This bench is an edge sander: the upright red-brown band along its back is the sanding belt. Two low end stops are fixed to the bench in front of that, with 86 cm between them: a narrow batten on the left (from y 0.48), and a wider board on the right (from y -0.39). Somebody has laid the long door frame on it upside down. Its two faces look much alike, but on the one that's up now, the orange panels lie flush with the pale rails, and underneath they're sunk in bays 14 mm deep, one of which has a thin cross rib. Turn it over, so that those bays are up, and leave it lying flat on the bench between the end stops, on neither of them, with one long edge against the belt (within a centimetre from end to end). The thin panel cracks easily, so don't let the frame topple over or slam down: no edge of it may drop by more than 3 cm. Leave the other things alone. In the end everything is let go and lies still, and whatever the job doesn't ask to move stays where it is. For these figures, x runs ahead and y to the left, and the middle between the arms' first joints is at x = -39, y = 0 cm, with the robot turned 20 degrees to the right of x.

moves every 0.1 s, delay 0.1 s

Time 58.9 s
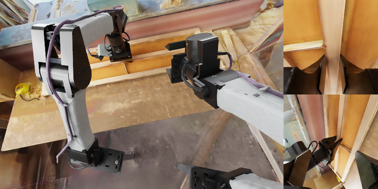C565 R523603328483556581510583445087 L476636355497599513485487598024

R501506501 L509490500493501496490
R500505501 L509490501495501496490
R500505501 L508490499494501497490
R500504502 L508491498494501496490
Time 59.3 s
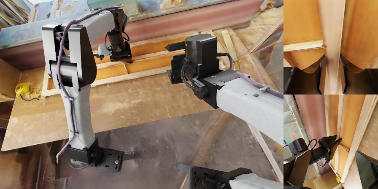C565 R523604328484557580510582444087 L476638356498600504484496599024

R500504501 L509489497495502496490
L509487497497502497490
L509485497499501497490
L509486496500501497490
